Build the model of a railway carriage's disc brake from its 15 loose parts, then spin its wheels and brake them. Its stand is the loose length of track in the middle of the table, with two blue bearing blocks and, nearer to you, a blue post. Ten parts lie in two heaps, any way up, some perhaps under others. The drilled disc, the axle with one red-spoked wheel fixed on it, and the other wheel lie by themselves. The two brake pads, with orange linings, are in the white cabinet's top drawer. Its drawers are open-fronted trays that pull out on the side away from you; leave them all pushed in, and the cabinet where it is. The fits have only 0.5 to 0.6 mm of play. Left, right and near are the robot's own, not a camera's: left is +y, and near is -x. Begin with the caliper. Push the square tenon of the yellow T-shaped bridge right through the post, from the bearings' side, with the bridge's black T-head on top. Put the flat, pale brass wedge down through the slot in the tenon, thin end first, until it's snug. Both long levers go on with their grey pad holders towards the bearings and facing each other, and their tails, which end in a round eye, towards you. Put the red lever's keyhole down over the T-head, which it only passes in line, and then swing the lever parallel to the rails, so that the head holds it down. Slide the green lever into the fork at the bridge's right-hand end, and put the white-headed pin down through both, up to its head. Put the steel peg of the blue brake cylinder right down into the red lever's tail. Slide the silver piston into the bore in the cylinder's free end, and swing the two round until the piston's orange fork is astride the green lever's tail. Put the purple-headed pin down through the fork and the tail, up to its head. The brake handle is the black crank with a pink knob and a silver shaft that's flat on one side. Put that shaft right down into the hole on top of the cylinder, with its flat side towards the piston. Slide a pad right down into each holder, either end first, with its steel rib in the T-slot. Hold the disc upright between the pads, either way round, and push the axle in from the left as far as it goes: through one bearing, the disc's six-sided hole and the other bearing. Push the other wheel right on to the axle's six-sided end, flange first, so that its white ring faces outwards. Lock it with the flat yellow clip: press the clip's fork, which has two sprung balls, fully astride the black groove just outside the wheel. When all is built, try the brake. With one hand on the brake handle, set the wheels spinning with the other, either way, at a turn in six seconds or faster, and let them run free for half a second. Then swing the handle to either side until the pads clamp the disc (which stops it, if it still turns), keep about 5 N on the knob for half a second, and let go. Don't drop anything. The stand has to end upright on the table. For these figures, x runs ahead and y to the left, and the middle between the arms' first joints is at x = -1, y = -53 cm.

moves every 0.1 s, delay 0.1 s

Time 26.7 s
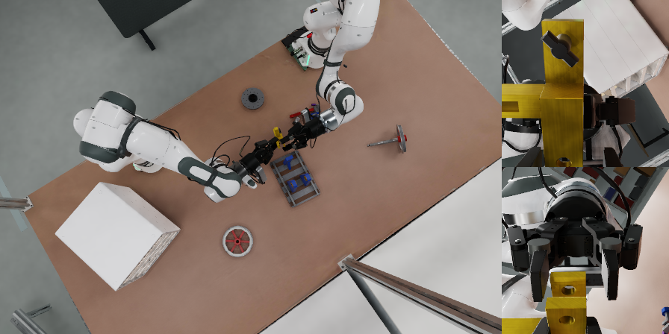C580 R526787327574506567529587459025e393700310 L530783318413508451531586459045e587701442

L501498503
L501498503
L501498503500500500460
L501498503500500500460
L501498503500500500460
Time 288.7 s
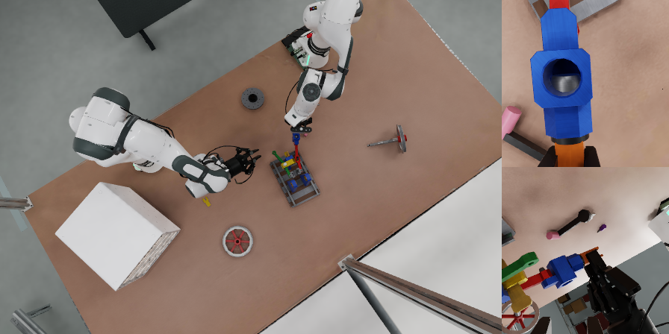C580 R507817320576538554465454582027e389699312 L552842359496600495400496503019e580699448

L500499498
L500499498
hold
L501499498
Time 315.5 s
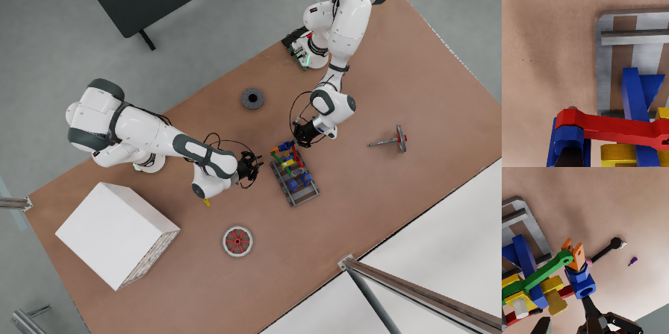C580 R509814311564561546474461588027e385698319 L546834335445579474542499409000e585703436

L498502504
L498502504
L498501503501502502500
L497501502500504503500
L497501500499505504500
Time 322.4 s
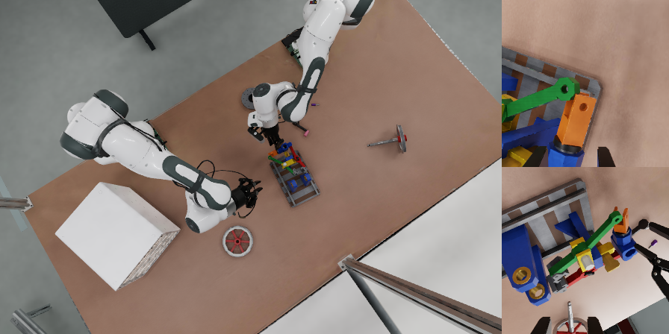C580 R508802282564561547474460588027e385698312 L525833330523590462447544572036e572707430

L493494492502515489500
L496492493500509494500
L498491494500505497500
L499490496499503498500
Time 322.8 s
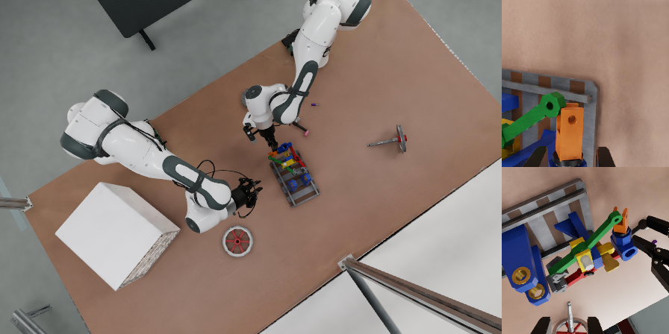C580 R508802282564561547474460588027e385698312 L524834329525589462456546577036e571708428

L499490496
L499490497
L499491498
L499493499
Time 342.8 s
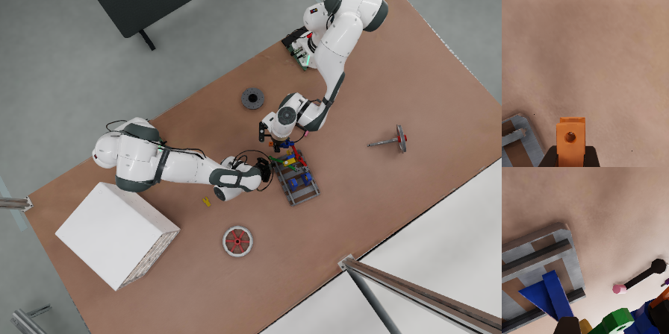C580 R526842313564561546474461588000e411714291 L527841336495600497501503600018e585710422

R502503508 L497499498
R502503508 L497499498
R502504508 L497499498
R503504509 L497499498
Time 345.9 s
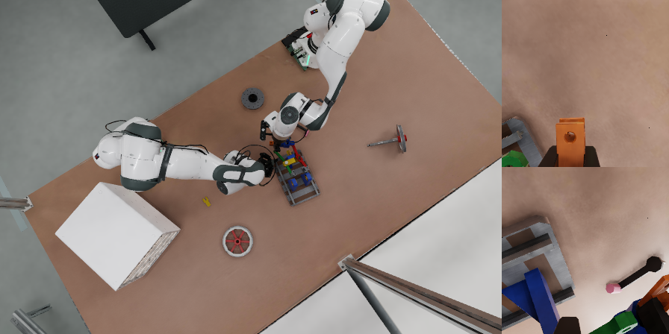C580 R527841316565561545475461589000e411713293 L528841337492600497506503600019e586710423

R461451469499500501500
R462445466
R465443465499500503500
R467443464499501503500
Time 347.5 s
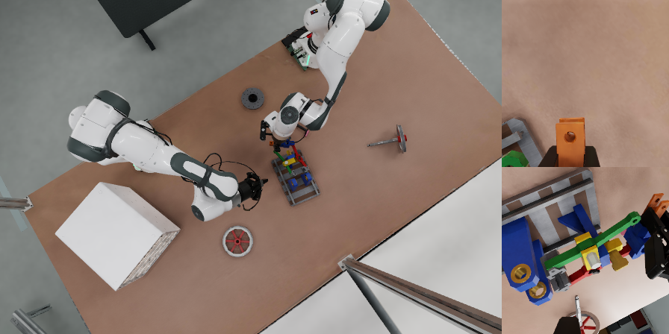C580 R514806287568560542478462590000e387698311 L528841337492600497506503600019e586710423

R492497501
R495498502
R498499502
hold
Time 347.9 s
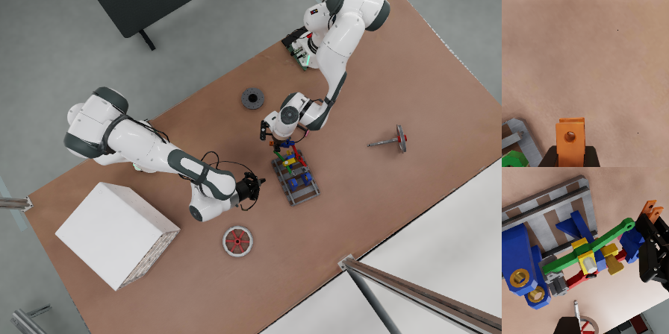C580 R512805288567562542479462590000e386698313 L528841337492600497506503600019e586710423

R502501501
R502502500
R503502500
R502502500
R502502500
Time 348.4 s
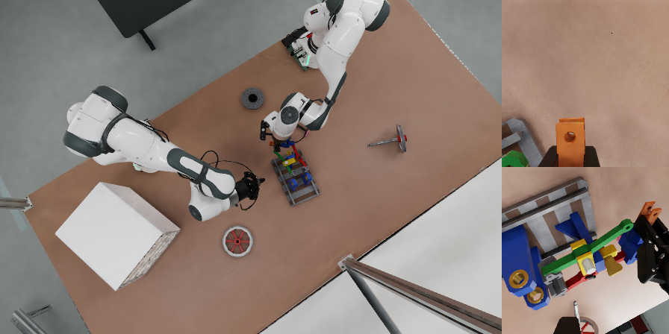C580 R512805288566562542479462590000e386698314 L528841337492600497506503600019e586710423

R502502499
R502502499
R502502499
R502502499
R502502499
R502502499
R502501499
R502501499
R503500499
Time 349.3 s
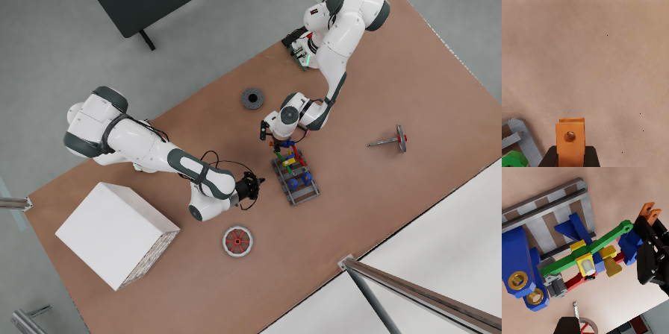C580 R512806288566562542479461590000e386698313 L528841337492600497506503600019e586710423

R503499499
R503499499
R502499499
hold
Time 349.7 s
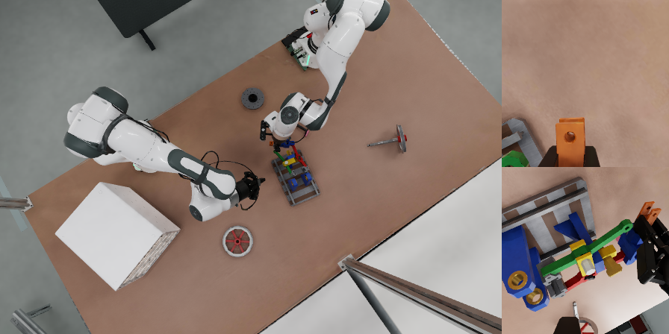C580 R512805288566562542479461590000e386698313 L528841337492600497506503600019e587710423

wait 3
L500499500500498500490
L500498500501496501490
L501497499501493501490
L503496497502489502490
L505496496503487502490
L506496496503486502490
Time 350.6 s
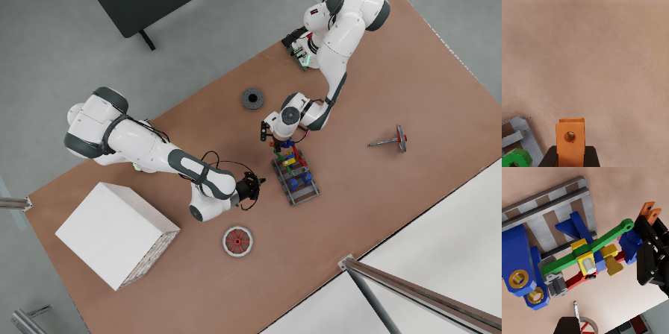C580 R512805288566562542479462590000e386698313 L528841336491600497500503600019e587710422

L507496495504486502490
L506497495504486502490
L506497496504487502490
L504497497504489501490
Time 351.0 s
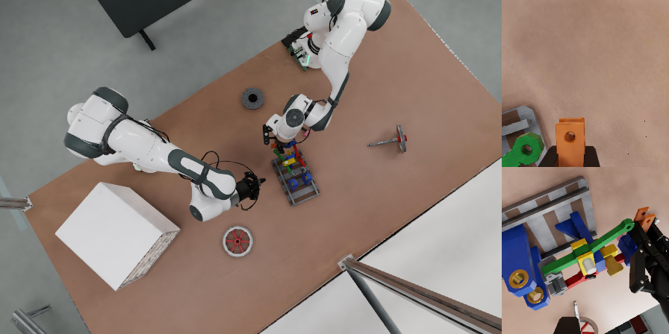C580 R512805288566562542479462590000e386698313 L530840334489599498489501599019e587710422

L502498498503492501490
L501498500503495500490
L500498501503496500490
L499498501503497500490
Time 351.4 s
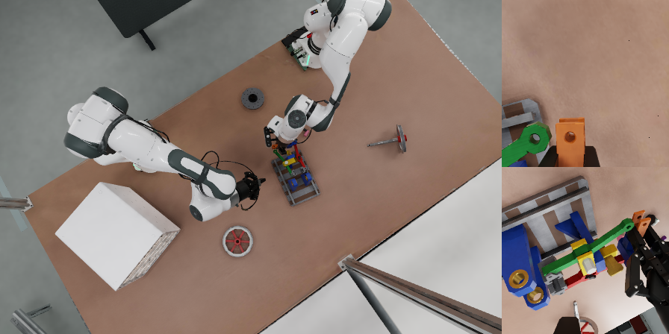C580 R512805288566562542479462590000e386698313 L531840333488599498485500599019e588710422

L499498501503497500490
L499498501503497500490
L499498501502497500490
L499498501502497500490
L499498500502495500490
L499498500502493500490
L500498498502490500490
L499499498502489500490
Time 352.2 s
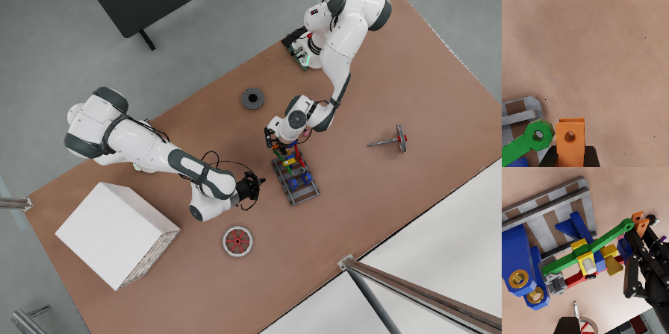C580 R512805288566562542479462590000e386698313 L532840333488599498481500598019e588710422

L498499498502488500490
L496499498502488500490
L495499497502489500490
L494499497502489500490
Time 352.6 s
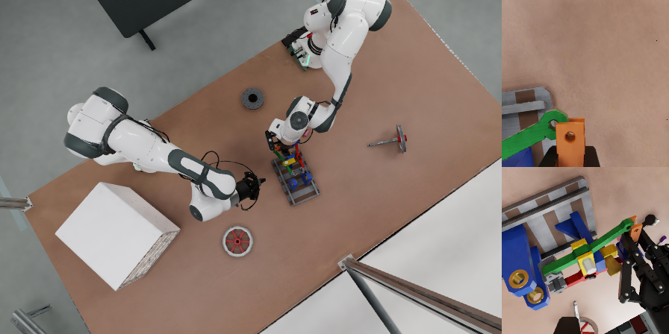C580 R512805288566562542479462590000e386698313 L533840330489599497470500595019e588711422

L494499497502489500490
L495499497502489500490
L495499498501491500490
L494499499501492500490
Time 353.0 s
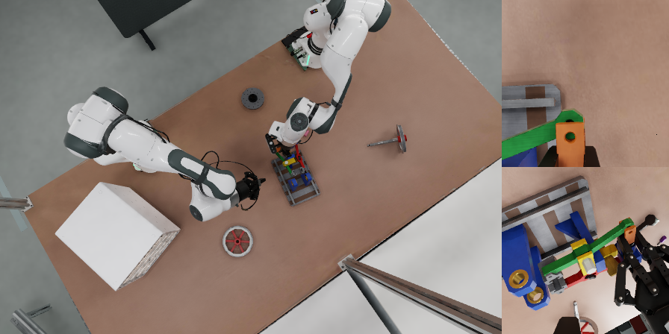C580 R512805288566562542479462590000e386698313 L534840329489599496461499592019e587711421

L494499501501494500490
L493499502501496500490
L493499503501497500490
L493499503
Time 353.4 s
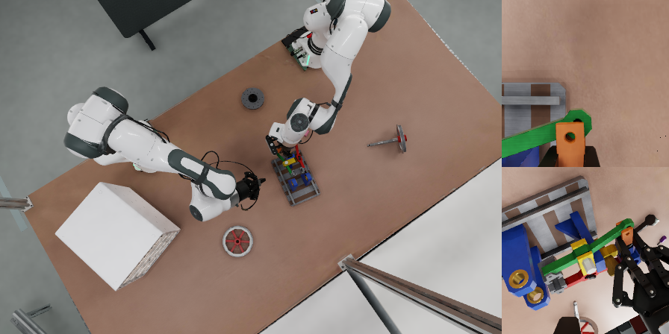C580 R512805288566562542479462590000e386698313 L534840328489599496459499591019e587711421

L493499503
L493499503
L494500504
L497501504
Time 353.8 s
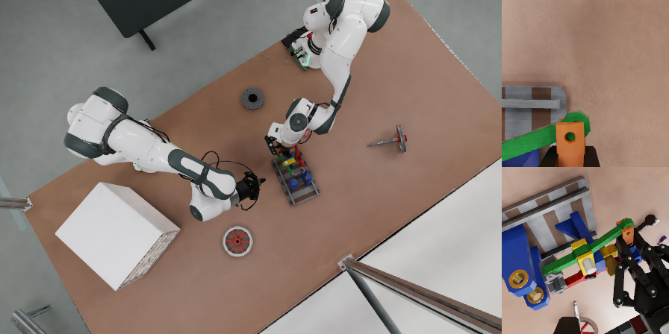C580 R512805288566562542479462590000e386698313 L532840328489599495458500591019e586711421

L499501504
L501501504
L501501504
L501501504
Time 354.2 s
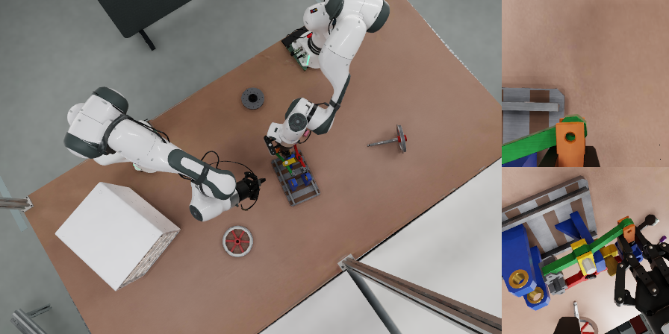C580 R512805288566562542479462590000e386698313 L532840328489599496457499590019e586711421

L501501503
L500500503
L500500502
L500500502
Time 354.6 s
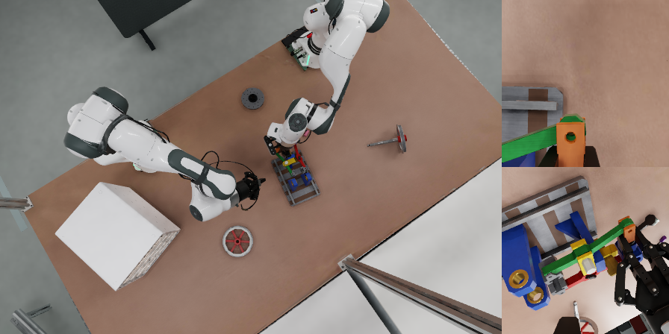C580 R512805288566562542479462590000e386698313 L532840329489599496457499590018e586711421

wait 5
L499500501
L498499500
L497499500
L497499499
L497499499
L497500499
L497500499
L497500499
L498500499
L498500499
hold
hold
L500500499500500500514
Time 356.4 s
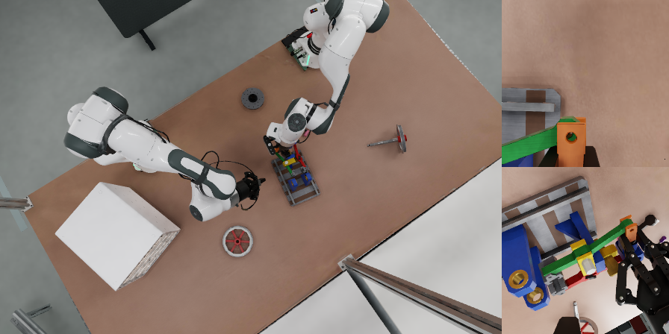C580 R512805288566562542479462590000e386698313 L531840329489599497458498591018e586711421

L500500500500500500507
L500500500500500500507
hold
L502498498
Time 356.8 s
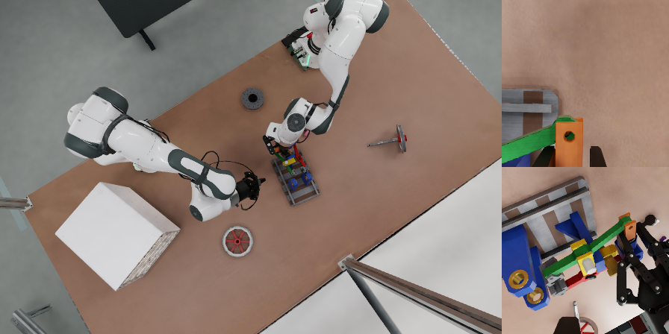C580 R512805288566562542479462590000e386698313 L531840329489599497457498590025e586711421

L504496498
L504490498
L505484499
L508475503499501499500
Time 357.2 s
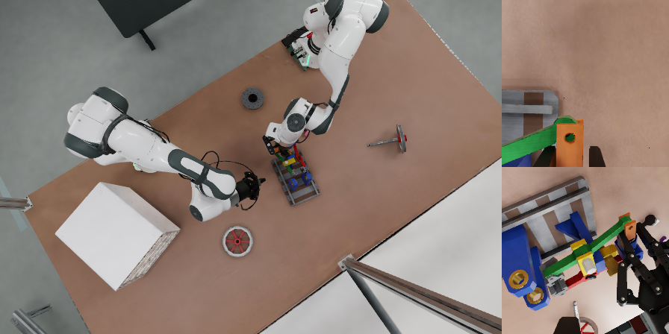C580 R512805288566562542479462590000e386698313 L530839329489599497457498590025e586711421

L512467508499503497500
L521462523498506492500
L528460536498508487500
L537465556497512480500
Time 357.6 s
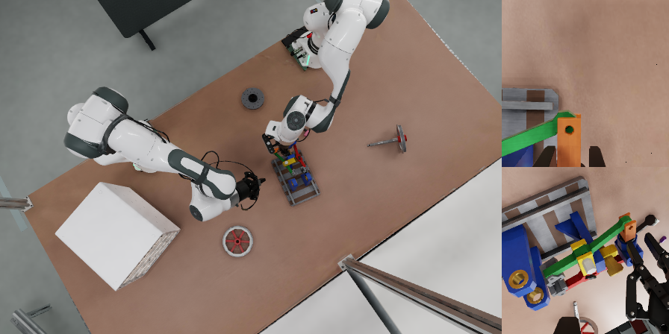C580 R512805288566562542479462590000e386698313 L531831331492600498459498591025e584708427

L544471571497515475500
L551479580497517471500
L557485583497518468500
L557496580498518468511
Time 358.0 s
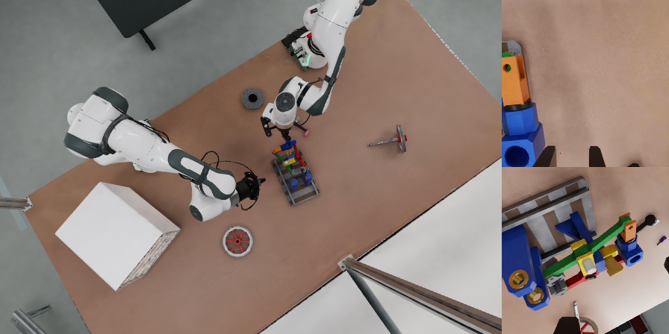C580 R512805288566562542479462590000e386698313 L540825355518598500474505597025e578700446

L556506576498517469511
L554520570499516470510
L552532566500515472500
L548540563501514473500
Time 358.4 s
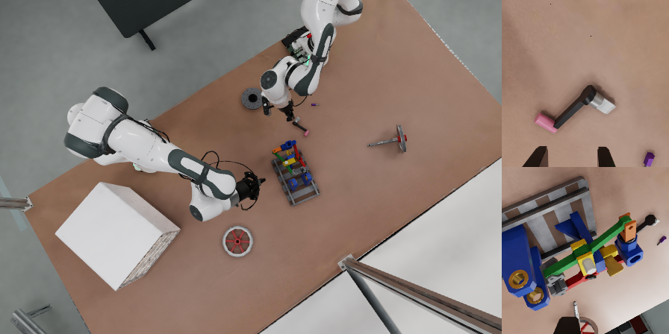C580 R512805288566562542479462590000e386698313 L552832378545589498491506599036e573698457

L545544561502513474500
L539542555503512477500
L531542549505511480500
L522536537505508486500
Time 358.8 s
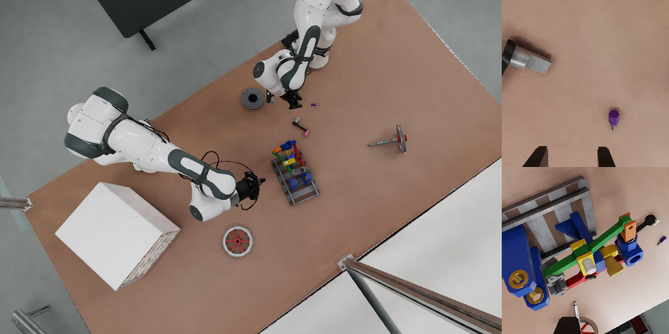C580 R512805288566562542479462590000e386698313 L562843395566575495503504600036e572699452

L515530527505506490500
L509520515504504494500
L507512506502504497500
L504505499500503499500
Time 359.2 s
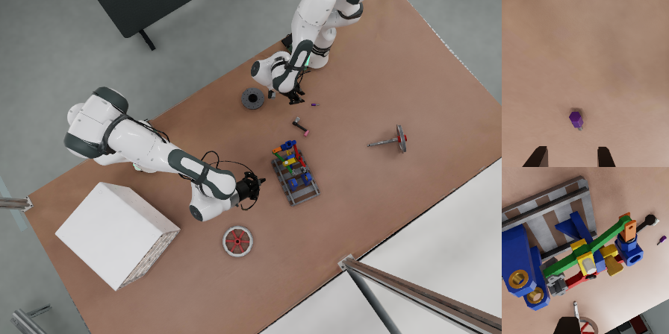C580 R512805288566562542479462590000e386698313 L565849401570571497505499600036e573701444

L504501495499503499500
L504500494499503499500
L504500494499503499500
L504501496
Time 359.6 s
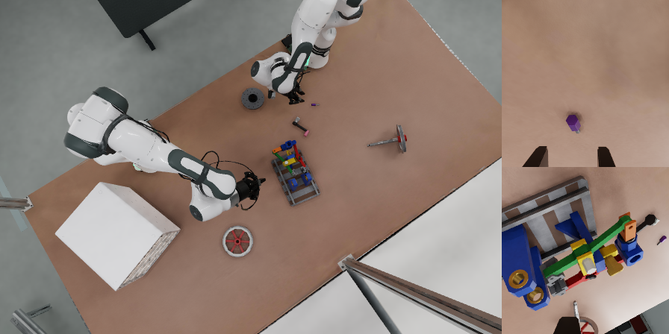C580 R512805288567562542479462590000e386698313 L565849401570571496506500600036e573701442

L503501498
L503501500
L502501501
L501501502
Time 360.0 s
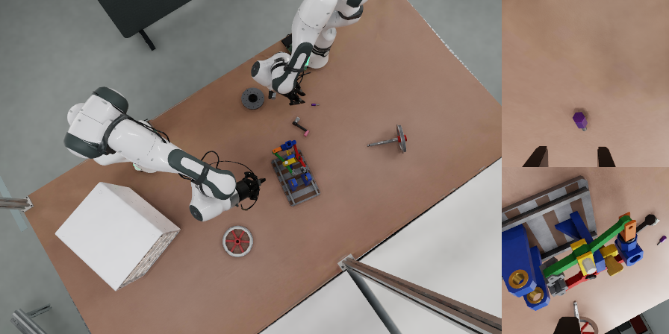C580 R512805288567562542479462590000e386698313 L565849400570571495507500600036e574701442

L501501502
L500501502
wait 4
L504504499500499502500
L507507499500498503500
L517514498500495506500
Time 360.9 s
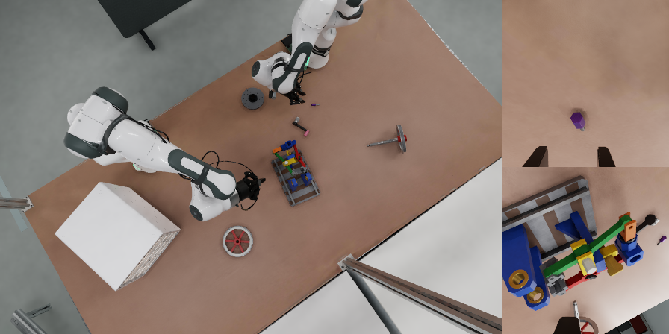C580 R512805288567562542479462590000e386698313 L566849400570571495507500600036e574702442

L525520496500492508500
L532525495500490509500
L536528495500489510500
L531527498500491508500
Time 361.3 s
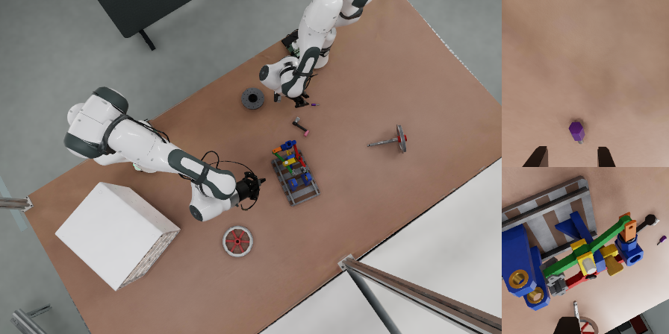C580 R512805288567562542479462590000e386698313 L574855398565576500500501600036e577702439

L524526500501492507500
L514522502501495505500
L507519502501497503500
L503514502
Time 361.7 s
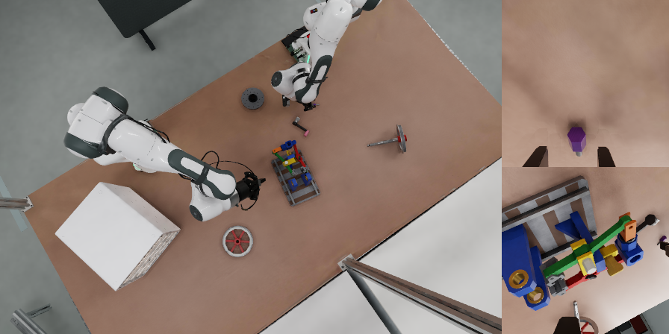C580 R512805288567562542479462590000e386698313 L582862399561579504494500600036e581704435

L501511501
L499508499
L499506497
L498504496
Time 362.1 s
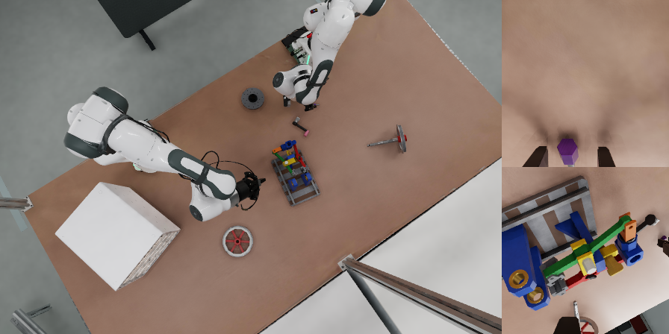C580 R512805288567562542479462590000e386698313 L582864400561579504494499600036e583705432

L498503496
L497502496
L497502496
L498502496
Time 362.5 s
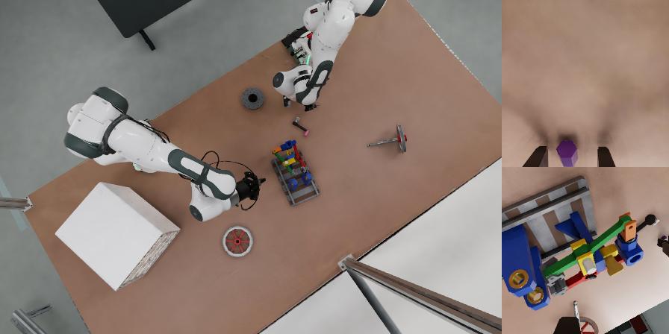C580 R512805288567562542479462590000e386698313 L582864399561579504494500600036e583705431

L499502497
L499502499
hold
hold
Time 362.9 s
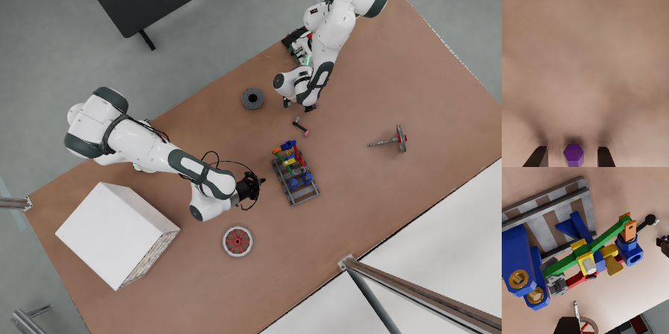C580 R512805288567562542479462590000e386698313 L582865399560580505493499600036e583705431

hold
hold
hold
hold
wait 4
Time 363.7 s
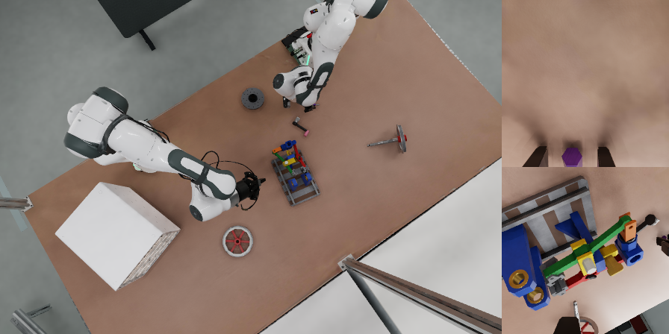C580 R512805288567562542479462590000e386698313 L582865399560580505493499600036e584706430

L502499500
L502499500
L502499500
L502499500
L501499500
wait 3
L501499500500500500463
L501499500500500500463
L501499500500500500465
L501499500500500500482
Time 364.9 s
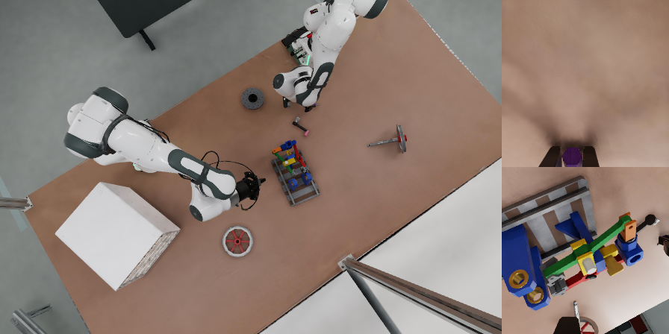C580 R512805288567562542479462590000e386698313 L582865399560580505493499600013e584705430

L501499500500500500487
L501499500500500500487
L501499500500500500487
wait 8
L500496500
L500493500
L500482500
L499473501500500500490
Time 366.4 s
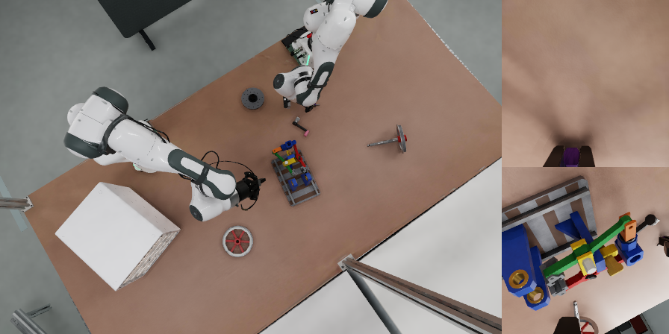C580 R512805288567562542479462590000e386698313 L582864398560580505493500600013e583704433

L494461495494494500490
L489452488488489499490
L479450473477479499490
L471452462469471499490
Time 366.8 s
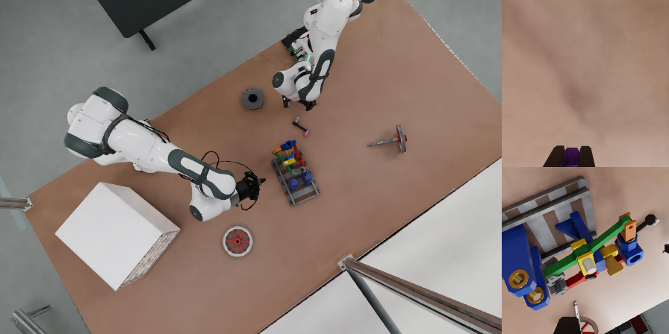C580 R512805288567562542479462590000e386698313 L579853395560580504482509598013e579700444

L461458452461461500490
L451465446457455501490
L444471443456451504490
L441476441455449507490
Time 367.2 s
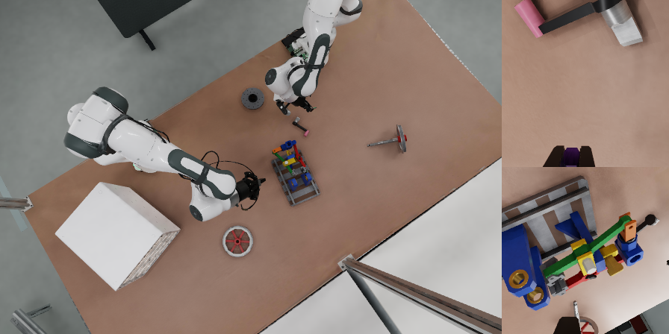C580 R512805288567562542479462590000e386698313 L570839379562578491447550569013e575699451

L440482439455449509490
L441486437456449510490
L442489436457449512490
L444491435457449514490
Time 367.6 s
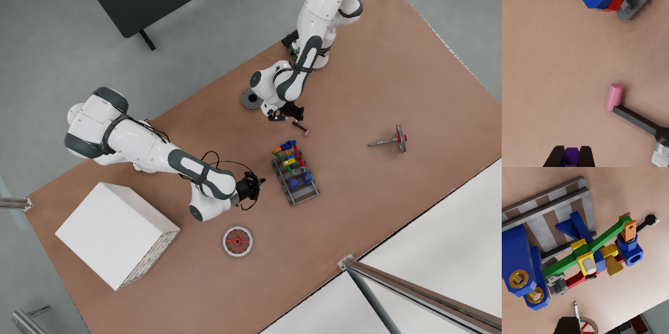C580 R512805288567562542479462590000e386698313 L552827359561577480421561494013e575702442

L445492434456449515490
L447492433456449515490
L449492436458451515490
L451494438460454515490
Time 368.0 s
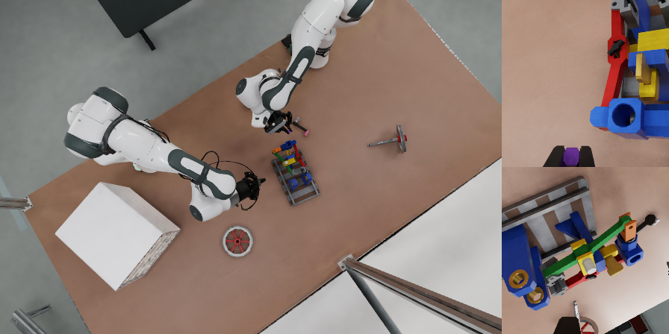C580 R512805288567562542479462590000e386698313 L539819342560575473429534438013e573706431

L459501447467462513490
L467507456474468511490
L479518470484478507490
L488527480492486503490
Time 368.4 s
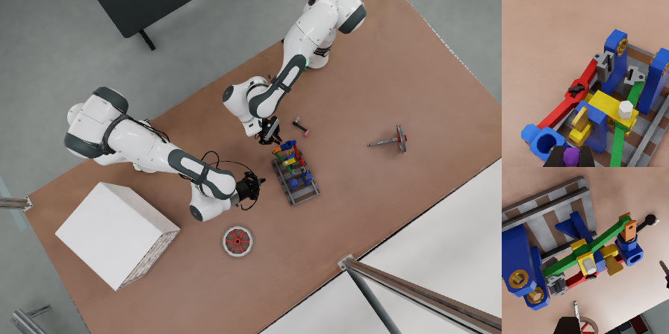C580 R512805288567562542479462590000e386698313 L528815329559574468453499412013e569712423

L495534488497491500490
L498537492500494499490
L499534494501496499490
L498531494501497499490
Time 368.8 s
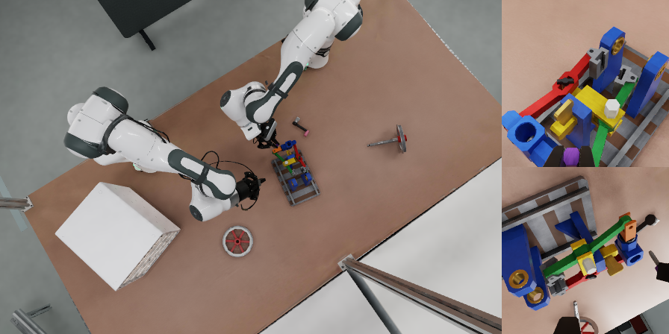C580 R512805288567562542479462590000e386698313 L528819328560574469456497410013e567714420

L498525494501497499490
L497522494
L497520494
L497519494
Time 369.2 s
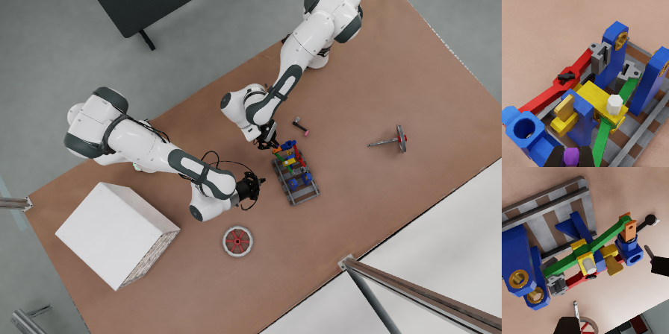C580 R512805288567562542479462590000e386698313 L528821328560574469457497410013e567716418

L498520495
L498520495
L498520496
L499517498
L500511500
